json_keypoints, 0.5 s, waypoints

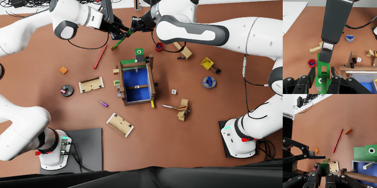R 467 38 393, 22 64 -74, 6 -76 -65, 12. L 470 69 372, 6 -76 -64, -100 -8 -1, 35. Camera -165 28 1171, 35 -1 -94, -6 -100 -1
{"right": {"points": [440.5, -39.4, 481.0, 465.6, 49.9, 403.1, 467.4, 25.3, 382.2]}, "left": {"points": [462.1, 160.6, 449.2, 442.3, 67.0, 371.7, 497.4, 71.2, 372.2]}}

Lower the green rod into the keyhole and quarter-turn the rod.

{"right": {"points": [440.6, -39.7, 480.4, 465.8, 45.0, 398.6, 466.9, 29.8, 385.7]}, "left": {"points": [456.9, 215.5, 494.3, 435.8, 121.7, 417.3, 491.4, 125.6, 417.5]}}
